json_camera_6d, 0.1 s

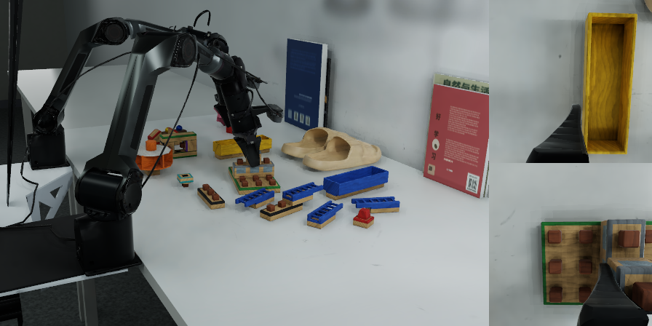R 21 -8 1320, 25 91 33, 18 29 -94, 31. L -21 -103 1520, 22 88 42, 50 27 -83, 70. Camera 451, 1 -95 -30
{"right": {"position": [0.021, -0.008, 1.320], "rotation": [0.950, -0.296, 0.095, 0.183, 0.285, -0.941], "gripper": 0.031}, "left": {"position": [-0.021, -0.103, 1.520], "rotation": [0.839, -0.392, 0.379, 0.497, 0.266, -0.826], "gripper": 0.070}}

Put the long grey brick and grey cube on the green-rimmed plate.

{"right": {"position": [0.021, -0.008, 1.320], "rotation": [0.950, -0.297, 0.094, 0.183, 0.288, -0.940], "gripper": 0.000}, "left": {"position": [-0.021, -0.103, 1.520], "rotation": [0.838, -0.392, 0.379, 0.498, 0.267, -0.825], "gripper": 0.069}}
